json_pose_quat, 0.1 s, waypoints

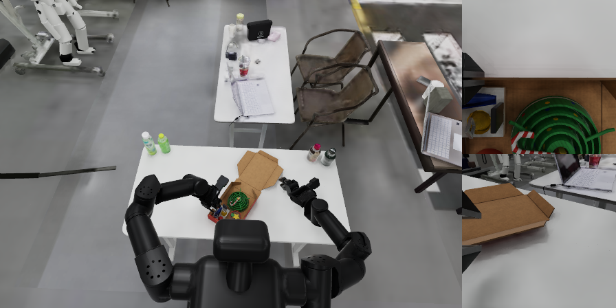R 573 -253 70, 69 41 -60, -50 -34 -80, 30. L 429 113 46, 15 -8 -99, -51 -86 -1, 3. Camera -103 28 1376, 55 1 -84, 3 -100 1
{"right": {"position": [0.573, -0.253, 0.070], "rotation": [0.384, -0.786, 0.428, -0.227], "gripper": 0.030}, "left": {"position": [0.429, 0.113, 0.046], "rotation": [0.018, 0.961, -0.265, 0.083], "gripper": 0.003}}

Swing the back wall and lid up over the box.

{"right": {"position": [0.574, -0.254, 0.065], "rotation": [0.392, -0.775, 0.441, -0.227]}, "left": {"rotation": [0.019, 0.960, -0.267, 0.084], "gripper": 0.000}}
